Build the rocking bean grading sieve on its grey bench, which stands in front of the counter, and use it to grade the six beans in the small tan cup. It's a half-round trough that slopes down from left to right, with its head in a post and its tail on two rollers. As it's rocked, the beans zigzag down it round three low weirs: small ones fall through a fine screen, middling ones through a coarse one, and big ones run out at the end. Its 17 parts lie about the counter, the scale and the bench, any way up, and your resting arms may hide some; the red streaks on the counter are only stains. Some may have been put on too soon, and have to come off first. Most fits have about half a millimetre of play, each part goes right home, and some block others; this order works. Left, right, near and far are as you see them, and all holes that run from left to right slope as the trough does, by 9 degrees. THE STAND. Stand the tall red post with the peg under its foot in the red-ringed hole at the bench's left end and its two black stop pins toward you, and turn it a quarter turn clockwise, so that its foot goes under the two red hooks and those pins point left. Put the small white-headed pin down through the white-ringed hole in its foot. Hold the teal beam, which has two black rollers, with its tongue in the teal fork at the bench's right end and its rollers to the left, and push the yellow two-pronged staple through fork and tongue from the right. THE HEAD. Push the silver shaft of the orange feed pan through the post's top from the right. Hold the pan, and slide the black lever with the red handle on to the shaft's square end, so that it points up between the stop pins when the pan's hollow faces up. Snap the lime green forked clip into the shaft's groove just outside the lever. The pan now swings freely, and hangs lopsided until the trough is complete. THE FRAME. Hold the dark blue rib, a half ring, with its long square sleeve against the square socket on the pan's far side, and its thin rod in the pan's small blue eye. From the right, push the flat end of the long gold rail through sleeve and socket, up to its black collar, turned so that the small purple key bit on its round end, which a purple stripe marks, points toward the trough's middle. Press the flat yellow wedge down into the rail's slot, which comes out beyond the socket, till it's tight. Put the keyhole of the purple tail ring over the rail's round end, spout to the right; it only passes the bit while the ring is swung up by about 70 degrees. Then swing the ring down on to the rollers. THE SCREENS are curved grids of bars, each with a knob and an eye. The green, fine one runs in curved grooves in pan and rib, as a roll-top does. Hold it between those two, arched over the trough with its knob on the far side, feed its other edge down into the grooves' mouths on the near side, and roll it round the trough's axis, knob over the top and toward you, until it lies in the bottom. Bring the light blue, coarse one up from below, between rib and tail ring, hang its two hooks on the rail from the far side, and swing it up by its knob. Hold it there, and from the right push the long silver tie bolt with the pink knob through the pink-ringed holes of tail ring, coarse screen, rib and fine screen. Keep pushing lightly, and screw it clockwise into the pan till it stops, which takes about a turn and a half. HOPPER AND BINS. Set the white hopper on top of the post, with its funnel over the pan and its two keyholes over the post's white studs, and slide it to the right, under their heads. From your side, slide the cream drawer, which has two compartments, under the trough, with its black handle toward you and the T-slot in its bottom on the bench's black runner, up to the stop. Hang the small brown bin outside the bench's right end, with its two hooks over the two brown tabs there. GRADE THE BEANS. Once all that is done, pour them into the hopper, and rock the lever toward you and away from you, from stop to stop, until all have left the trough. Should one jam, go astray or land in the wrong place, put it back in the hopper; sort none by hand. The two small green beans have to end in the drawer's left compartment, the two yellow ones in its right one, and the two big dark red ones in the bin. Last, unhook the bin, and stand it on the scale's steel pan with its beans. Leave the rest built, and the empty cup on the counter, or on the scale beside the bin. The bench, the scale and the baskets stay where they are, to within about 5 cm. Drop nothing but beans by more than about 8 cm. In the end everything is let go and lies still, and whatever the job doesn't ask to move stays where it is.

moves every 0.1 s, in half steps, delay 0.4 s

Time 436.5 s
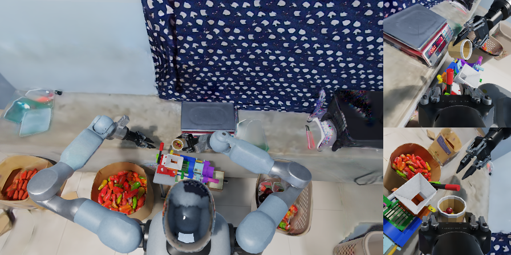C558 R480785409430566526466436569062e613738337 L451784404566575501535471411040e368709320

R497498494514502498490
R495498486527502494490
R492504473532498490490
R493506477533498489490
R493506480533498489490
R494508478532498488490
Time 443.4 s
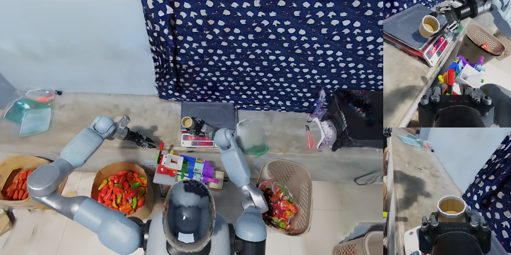C558 R495790449433546558542460581062e576788323 L453785404565576503536473411040e370702322

R518522541479512519490 L519522497
R512522532485508513490 L506508497
R506522522488506511490
R504508513493504507490
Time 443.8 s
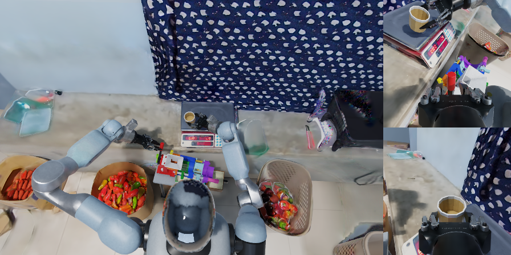C558 R498792457429544555555484582062e571786329 L460793404565576504536473411040e372702326

R501508504e521490505 L499500501500498500482
R501508504e528490502 L500500503500500500482
R504518502 L500500500500500500487e505484503
R497516500 Le505484503
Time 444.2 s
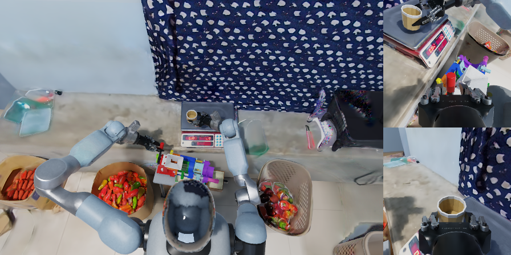C558 R500797463429544555560498580062e569784332 L461795404565576503536473411040e373702327

R497514500
R497518500e516496499
R497512500e520492501
R503506500
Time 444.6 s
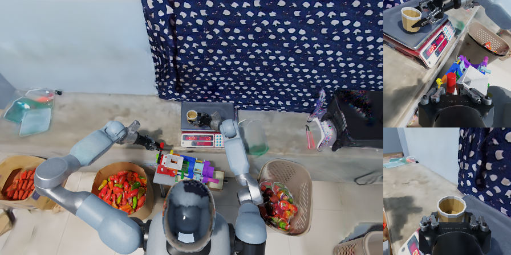C558 R500799463428543555561499579062e572783332 L461795404565576503537473411023e373701328

hold
hold
hold
hold
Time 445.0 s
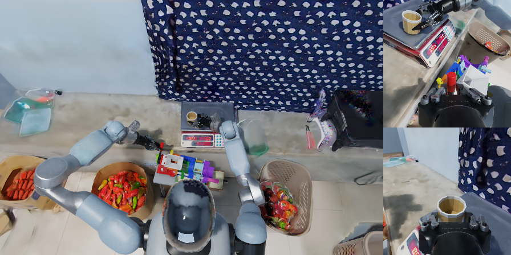C558 R500803463428543555561500579062e574783332 L461795404565576503537473411023e374700328

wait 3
R500504500
R500508500
R500512500
R501516499
R501518499e518492502
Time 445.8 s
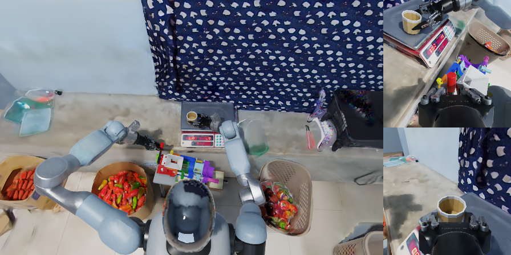C558 R500802463428543555560499580062e574783332 L461795404565576504537473411023e374700328

R500518497e521490503
R503514500
R501506501
R501506499
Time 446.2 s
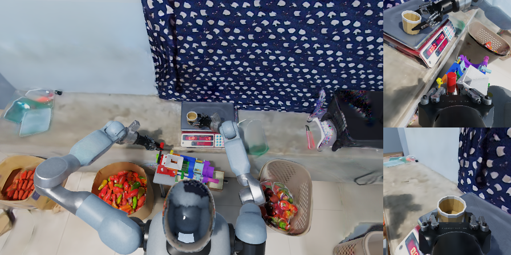C558 R500803464428543555560499580062e574783332 L461795404565576504537473411023e374700328

R501506499
R501506499
R501506499
R501506499
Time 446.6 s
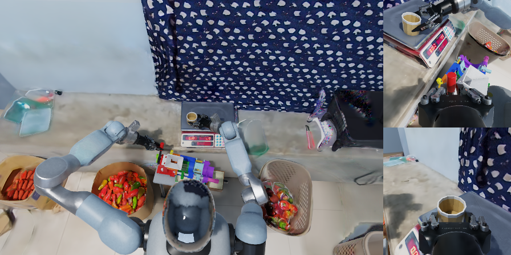C558 R500804464428543555560499580062e577782332 L461795404565576504537473411023e374700328

R501506499
R501506499
R501506499
R501506499
R500500500
hold
R500498500
hold
R500498500500500500519
R500498500500500500519
R499498501500500500517
R499494501503500500505
R499494501
R497494500
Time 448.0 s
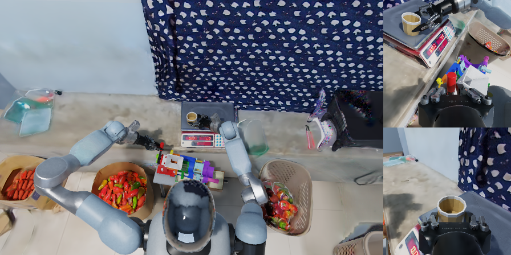C558 R500805463428543555561500580070e577782332 L461795404565576504537473411023e374700328

hold
hold
hold
R521486484
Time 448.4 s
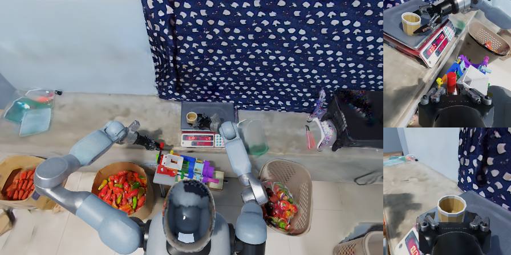C558 R500805463429543555561499579080e577782331 L461795404565576504537473411023e374700328

R540472467
R535476474
R527484465
R533494447497498500500e548504460
R532498458e544500468
R524504457499500496500
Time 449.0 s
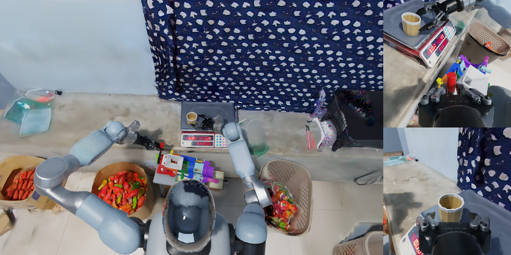C558 R505802460429543555561499579080e581782328 L461795404565576504537473411023e374700328

R522514440
R530516435497500497500
R532516437496502496500
R529514436
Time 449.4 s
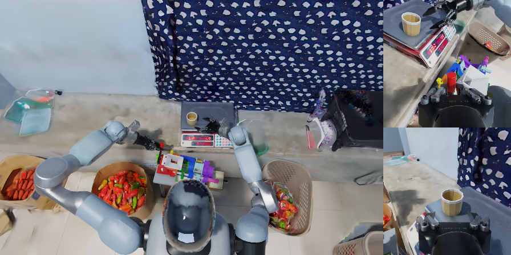C558 R511800452429544555561499579080e589783322 L461795404565576504537473411023e374700328

R529516436497500497500e546496443
R530518438497500497460e548490443
R529518436496500496460
R526520433496500496469
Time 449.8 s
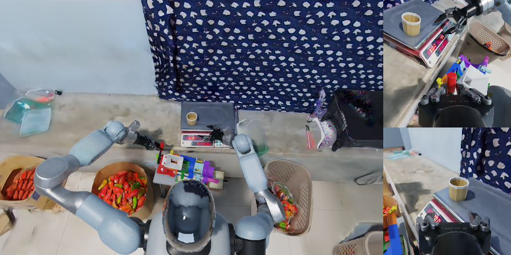C558 R517804439431547554561499579080e596785311 L461795404565576504537473411023e374700328

R529516436497502497489
R530518435497500497500
R530518435497500497500e547470439
R530516438497502497500e550462442
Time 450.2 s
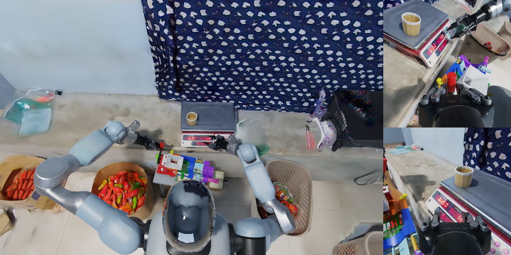C558 R524808426432551553561500579046e604784299 L461795404565576504537473411023e374700328

R529522434496500496500
R526520433496500496500
R529518436
R528516435497500497500e539450441
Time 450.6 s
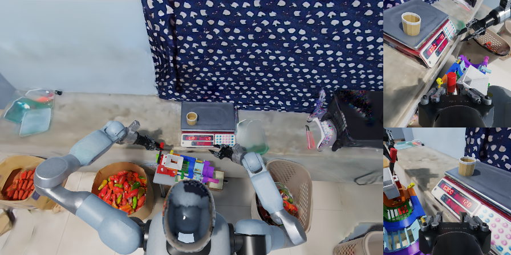C558 R531812414434553553563500578040e611781287 L461795404565576504537473411023e374700328

R530520435e543440446
R532520437497500494500
R529522434495500494500
R525516440
